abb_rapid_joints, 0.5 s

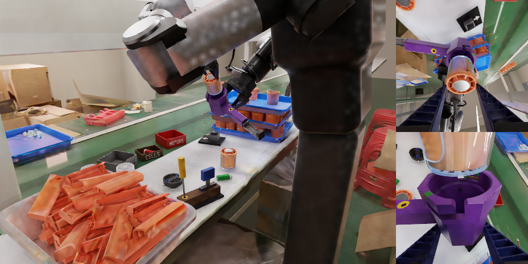R joints -57 -82 79 -132 -32 25 -71, 349 -107 172, 42 60 -68, 91 -32 28, 68. L joints -51 48 -27 -115 91 75 -49, 340 -16 303, 2 -69 -72, 97 -15 18, 54. Camera -192 761 439, 57 -75 -34, -80 -60 -1
T_ROB_R: MoveAbsJ [-57.0,-81.8,78.7,-132.1,-32.1,25.5,-71.4], vmax, fine, tool0;
T_ROB_R: g_MoveTo 68.0;
T_ROB_L: MoveAbsJ [-50.8,48.4,-26.7,-114.7,90.7,74.7,-48.5], vmax, fine, tool0;
T_ROB_L: g_MoveTo 54.3;

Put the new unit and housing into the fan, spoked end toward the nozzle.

T_ROB_R: g_MoveTo 26.5;
T_ROB_L: MoveAbsJ [-50.4,46.6,-28.5,-113.8,88.3,73.6,-48.0], vmax, fine, tool0;
T_ROB_L: g_MoveTo 13.3;
